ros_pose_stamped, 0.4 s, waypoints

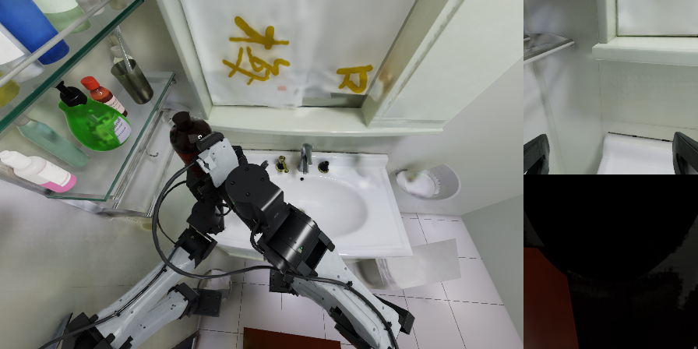R 261 2 516, 83 56 -9, 56 -83 1, 75. L 353 37 320, 100 1 -2, 1 -100 -2, 79. Camera 20 -94 828, 50 -5 -86, -16 -99 -4
right_pose: {position: {x: 0.2611, y: 0.0019, z: 0.5157}, orientation: {x: -0.706, y: -0.221, z: -0.645, w: 0.192}}
right_gripper: {position: 0.0749}
left_pose: {position: {x: 0.3533, y: 0.0370, z: 0.3205}, orientation: {x: -0.713, y: 0.001, z: -0.701, w: 0.010}}
left_gripper: {position: 0.0793}

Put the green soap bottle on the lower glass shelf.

right_pose: {position: {x: 0.2516, y: 0.0626, z: 0.5422}, orientation: {x: -0.688, y: -0.234, z: -0.651, w: 0.218}}
right_gripper: {position: 0.0524}
left_pose: {position: {x: 0.3549, y: 0.0376, z: 0.3162}, orientation: {x: -0.714, y: -0.003, z: -0.700, w: 0.015}}
left_gripper: {position: 0.0796}
